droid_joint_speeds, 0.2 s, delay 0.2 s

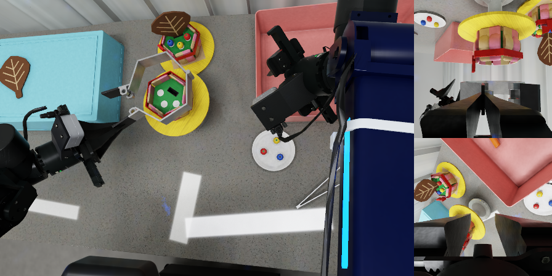R joints -8 128 116 -65 -28 -136, 490 -224 216, 21 49 -84, -69 -53 -48, 34. L joints -8 104 46 27 45 24, 410 70 219, 50 -78 -37, 84 54 0, 4. Camera 322 -210 726, 13 21 -97, 3 -98 -21

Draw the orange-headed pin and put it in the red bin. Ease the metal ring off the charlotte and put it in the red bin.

[0.18, -0.62, -0.14, -0.74, 0.13, 0.99, 0.59, -0.35, 0.14, 0.53, -0.82, 0.36, 0.54, 1.00]
